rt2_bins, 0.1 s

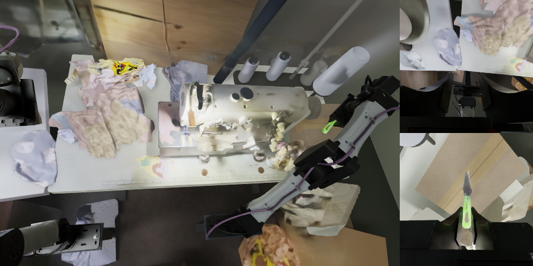R 334 -664 184, 31 -38 -87, -75 -66 2, 17. L 277 312 293, 46 6 -88, 9 -100 -2, 52. Camera 3 -3 852, 38 -19 -90, -8 -98 17

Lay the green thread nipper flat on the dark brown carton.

0 128 128 125 129 129 128 255 128 128 128 128 128 128 103
